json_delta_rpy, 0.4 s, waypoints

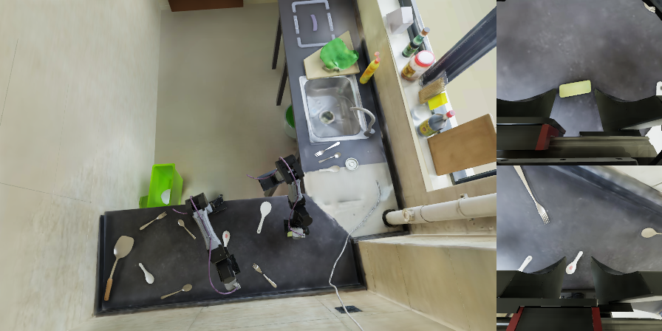R 330 -232 160, 44 -1 -90, -1 -100 0, 52. L 334 172 23, 68 -41 -61, -51 -86 1, 84. Camera 242 -78 1632, -23 11 -97, 42 91 0

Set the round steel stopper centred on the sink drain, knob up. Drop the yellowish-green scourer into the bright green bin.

{"right": {"position": {"x": 0.0, "y": 0.1, "z": 0.0}, "rotation": {"roll": 0.1, "pitch": 0.0, "yaw": 0.1}}, "left": {"position": {"x": 4.9, "y": -0.6, "z": 31.5}, "rotation": {"roll": -0.4, "pitch": -1.4, "yaw": 0.0}, "grip": 0.98}}
